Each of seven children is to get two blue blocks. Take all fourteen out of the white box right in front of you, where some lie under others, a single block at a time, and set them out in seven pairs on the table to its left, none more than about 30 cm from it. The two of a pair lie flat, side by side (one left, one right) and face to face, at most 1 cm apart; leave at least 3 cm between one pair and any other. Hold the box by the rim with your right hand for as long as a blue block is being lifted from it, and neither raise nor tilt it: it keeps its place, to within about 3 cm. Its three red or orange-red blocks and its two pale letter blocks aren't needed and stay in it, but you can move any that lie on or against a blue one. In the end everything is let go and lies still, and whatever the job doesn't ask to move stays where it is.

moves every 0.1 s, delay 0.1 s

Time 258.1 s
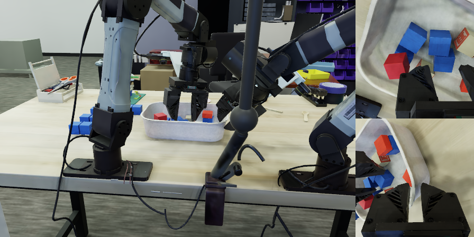C521 R533576435474572565562564454016 L505580452488599498594512532046

L501510497
L501509498
L501508498
L501505498
L501503497
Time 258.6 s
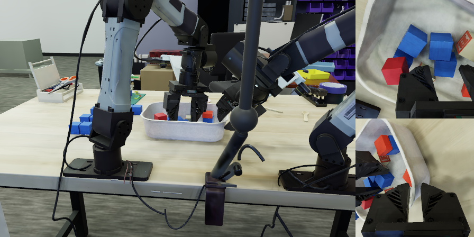C521 R533576435474572565562564454016 L505582452488599498594512532046

L501502497
L501502496
L500502496
L500502496
L500502496
L500502496
L500502496
L501501496
L501501498
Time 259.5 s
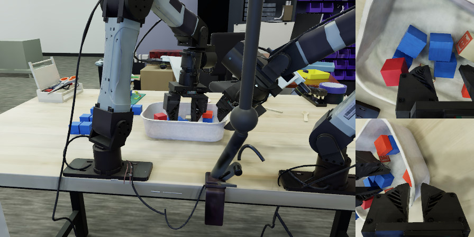C521 R533576435474572565562564454016 L505583452489599498594511532046

hold
hold
hold
L500500499500500500471
L500500499500500500471
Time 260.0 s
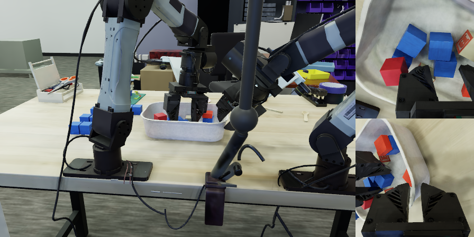C521 R533576435474572565562564454016 L505583451489599497594511532040

L500500499500500500485
L500500499500500500488
L500500499500500500488
L500500499500500500488
L501484501501500499490
L502468503503500497490
L502451502503500497490
L502438503505500496490
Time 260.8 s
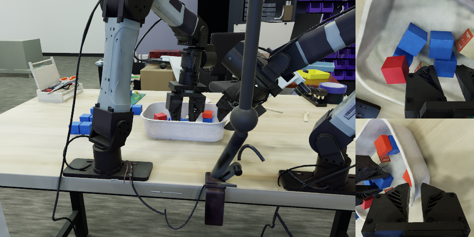C521 R533576435474572565562564454016 L505581451489599497594511532030

L497435502504497497490
L490440499502493499490
L481454502499486501490
L476464505497479502490
L471475509496475502490
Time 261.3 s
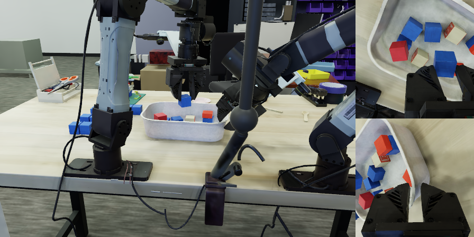C521 R533576435474572565562564454016 L505562455493600501592506539030

L469484512495473503490
L468491513495473503490
L468492514496473502490
L468491514498473501490
L468490514500473500490
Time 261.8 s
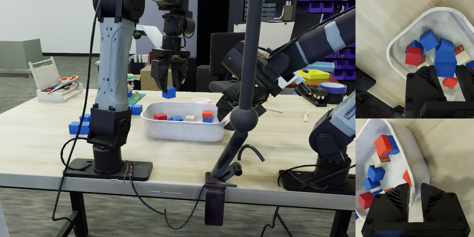C521 R533576435474572565562564454016 L490558463492600494572510569030

L467493514500473500490
L467495514500474500490
L467499515501474500490
L468501516502474500490
L468507513501473500490
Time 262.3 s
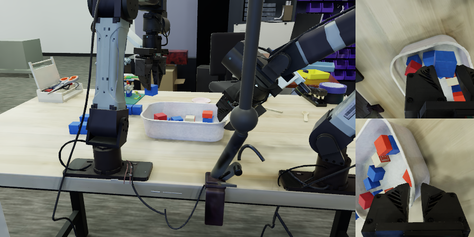C521 R533576435474572565562564454016 L477559468494599492548510587030

L468513510500473500490
L473521507500473500490
L478527505500473500490
L489533505501479500490
L496533507502485500490
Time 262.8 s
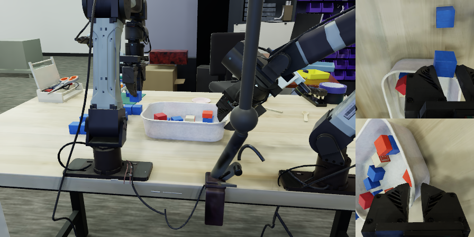C521 R533576435474572565562564454016 L465566469497599489517512598030

L501526508503491500490
L501521510503494500490
L500518509503497500490
L500517507502498500490
L499514505
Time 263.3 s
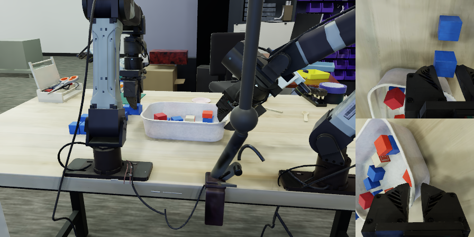C521 R533576435474572565562564454016 L464577470498599489509511599030

L497510505
L495507505
L494507503501500500490
L493507502
L495506501
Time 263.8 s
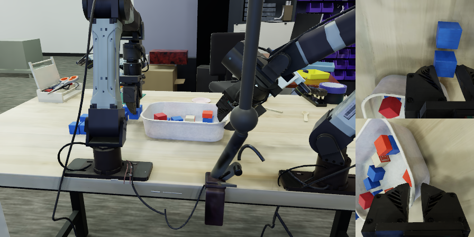C521 R533576435474572565562564454016 L463581471498599490508510599030

L495505502
L495504502
L496503502
L497502501
L498501500
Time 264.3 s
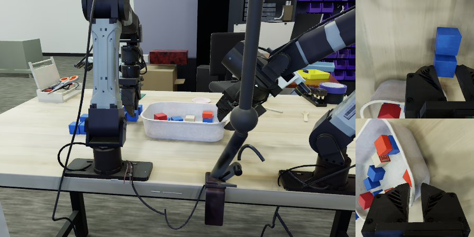C521 R533576435474572565562564454016 L461582471498600491508509599030

hold
hold
hold
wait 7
L499499500500500500524
L499499500500500500524
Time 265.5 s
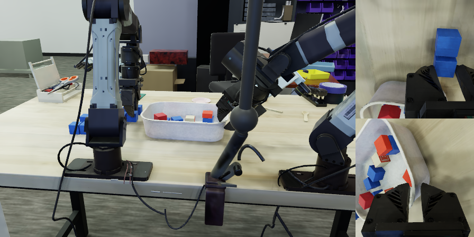C521 R533576435474572565562564454016 L461583471498600490509510599033

L499499500500500500518
hold
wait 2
L501482502502500500500
L502465504504500500500
L507457504505502500500
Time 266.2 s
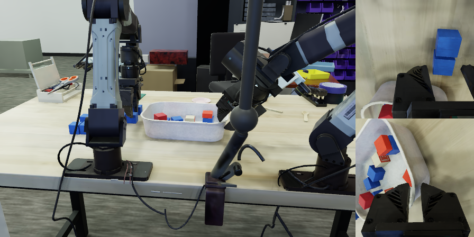C521 R533576435474572565562564454016 L461581472498599490508510599053

L511454501506505500500
L512462496504513500492
L511469494503520500492
L509475496502525501495
L507477497503527501500
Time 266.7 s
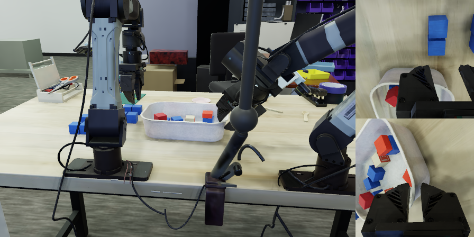C521 R533576435474572565562564454016 L463570473498600494519507598046

L508477499504528501500
L508477500505529501500
L509477501505529501500
L510478501505529502500
L511479501505529502500
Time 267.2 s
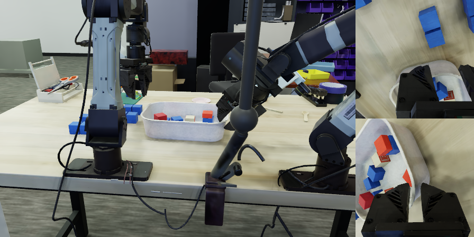C521 R533576435474572565562564454016 L467566472497600494550506586046

L511480501506529501500
L512481501506529501500
L512481502506529501500
L513482502506529501500
L514483503507529500500
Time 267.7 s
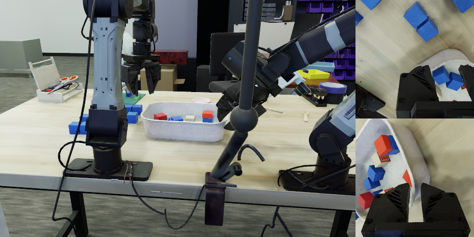C521 R533576435474572565562564454016 L471564471496600496576506565046

L514484503507529500500
L515485503507529500500
L516487503507529500500
L516489503507529499500
L516491502507529499500
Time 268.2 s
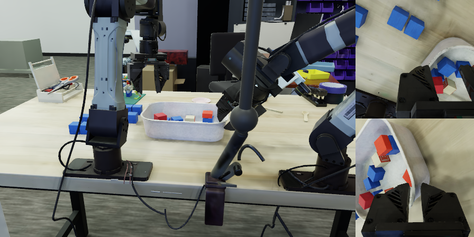C521 R533576435474572565562564454016 L477562470496600498594505535046

L516493501506529499500
L517495500506529499500
L518495500506529499500
L518494500506529498500
L519493500507529498500
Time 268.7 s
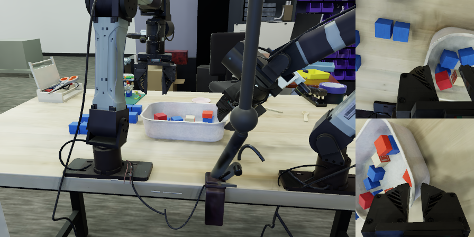C521 R533576435474572565562564454016 L482563468496600499600504501046

L519493500507529498500
L519493499506529497500
L519493500506529497500
L519493499506528497500
L521494498506529496500
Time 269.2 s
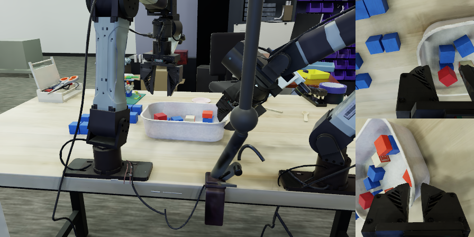C521 R533576435474572565562564454016 L488563466497600500595503468046

L521494497506529496500
L521494497505529496500
L522494497505529496500
L522495496505529495500
L522496495505529495500
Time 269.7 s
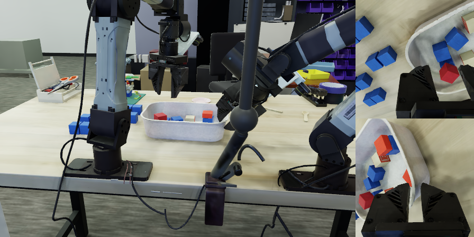C521 R533576435474572565562564454016 L493563463497600500578503438046

L521497494504529495500
L522497495504529495500
L522498495504529494500
L521500494504529494500
L521502494504525494500
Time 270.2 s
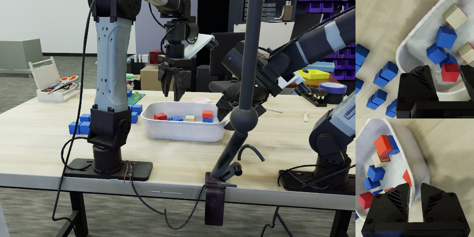C521 R533576435474572565562564454016 L497564460497600500553501415046

L521503494504522494500
L520509497504514494500
L517513500504507494500
L515514502504502494500
L513512504503501494500
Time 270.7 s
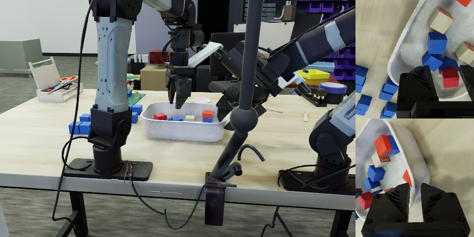C521 R533576435474572565562564454016 L500571456496600498535500406046

L512509506503501494500
L510508506502500494500
L509510505501500495500
L508511503501500496500
L507512504500500496500
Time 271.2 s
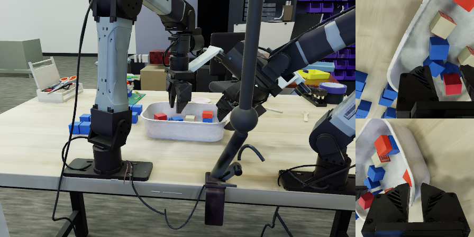C521 R533576435474572565562564454016 L501573457497600499535500406046

L506512504500500496500
L506509505500500496500
L507506503501500496500
L508504503501500496500
L509503502501500496500
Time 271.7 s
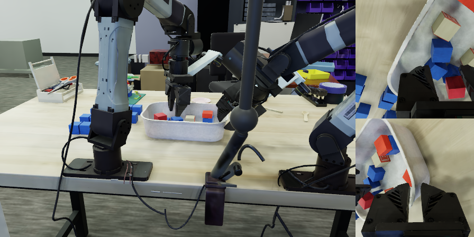C521 R533576435474572565562564454016 L500576458496600498535500406046

L509503502501500496500
L509503502501500496500
L509503502501500496500
L509503502501500496500
L509503502501500496500
L508503501501500496500
L506502500
L503501500
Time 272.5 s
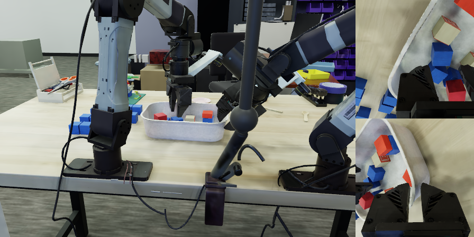C521 R533576435474572565562564454016 L501576458499600499535500406046

L503499500
L502499500
L502499499
L502499499
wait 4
L500504500
L500508500500501500500
L500507500
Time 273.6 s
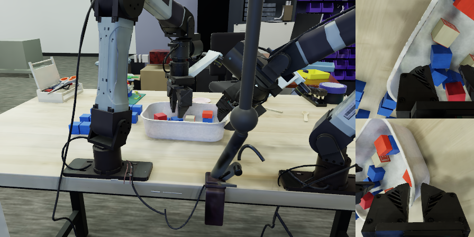C521 R533576435474572565562564454016 L501578458500600499535499406046

L501507501
L501508502
L500509501
L500510501
L501510502
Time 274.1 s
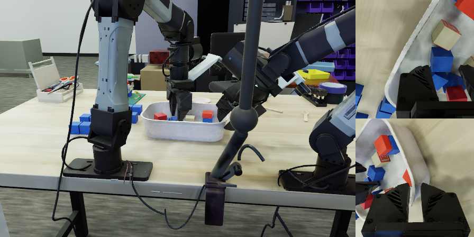C521 R533576435474572565562564454016 L501580458500600499535499406046

L501510502
L501509502
L500506501
L501504501
L500502501
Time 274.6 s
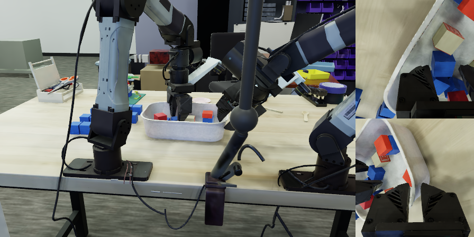C521 R533576435474572565562564454016 L502583458500600499535499406046

L500502501
hold
hold
L500502500
hold
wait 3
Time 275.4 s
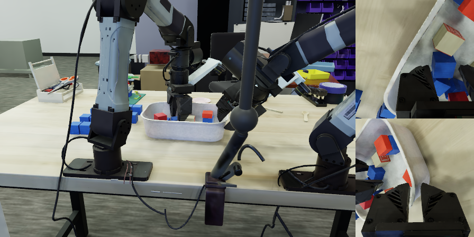C521 R533576435474572565562564454016 L502583458500600499534499406046

hold
hold
L500500500500501500472
L500500500500500500472
L500500500500500500485
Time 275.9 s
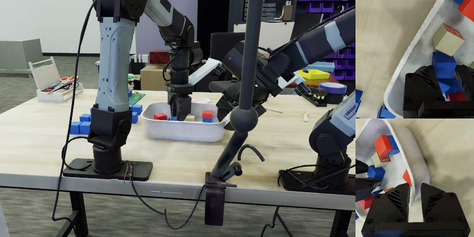C521 R533576435474572565562564454016 L502583458500600499534499406031

L500500500500500500489
L500500500500500500489
L500500500500500500489
L501483502502500499490
L502467503504500498490
L502450503504500497490
L501437503505500497490
L487431501505503497490
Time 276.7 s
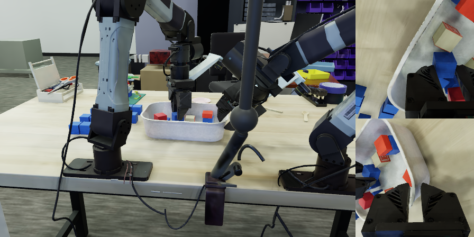C521 R533576435474572565562564454016 L502577459501600500534500406029

L473434498502506499490
L457452494499509501490
L450468493498511503490
L449480489497513503490
L451486488498514502490
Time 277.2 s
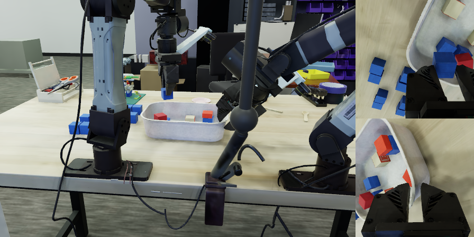C521 R533576435474572565562564454016 L492560462502600503528502404029

L451490488499515502490
L453494486499515502490
L454497488500516502490
L455499490502517501490
L459499493504516501490
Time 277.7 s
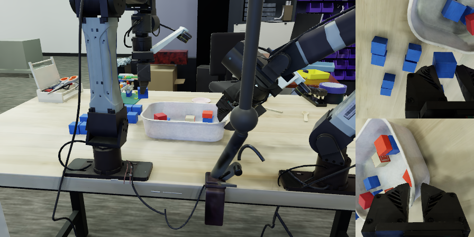C521 R533576435474572565562564454016 L473559460501600500515500401029

L462504493505516501490
L465509492505517501490
L469510491504515502490
L474517493504514502490
L478522497504512502490
